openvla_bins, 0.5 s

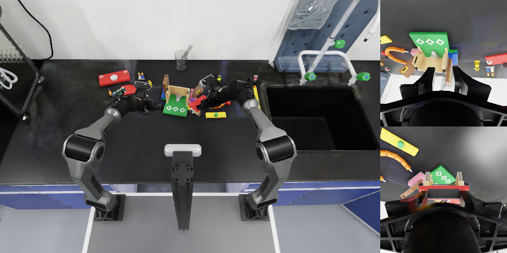R 67 -102 1003, -46 13 88, -73 51 -46, 58. L -174 -102 1073, 30 -9 95, -94 -21 28, 29. Camera 1038, 2 -50 -87

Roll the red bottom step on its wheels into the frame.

134 126 132 158 127 66 50 145 110 128 179 116 173 82
